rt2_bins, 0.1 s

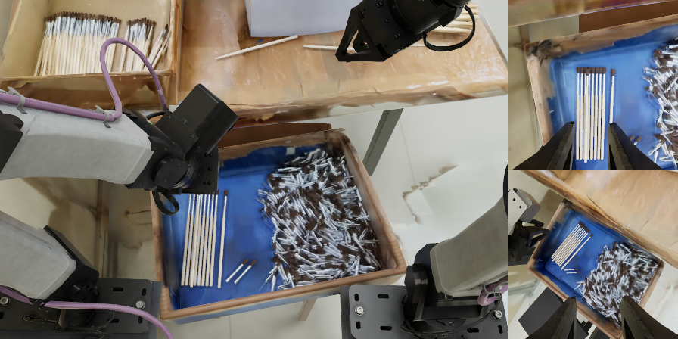R 288 -123 405, 10 51 -85, 67 -67 -32, 30. L 212 98 202, 40 -2 -92, -2 -100 2, 23. Camera -130 -11 906, 44 1 -90, 3 -100 0

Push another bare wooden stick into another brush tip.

0 128 128 128 128 128 128 170 128 128 128 128 128 128 186
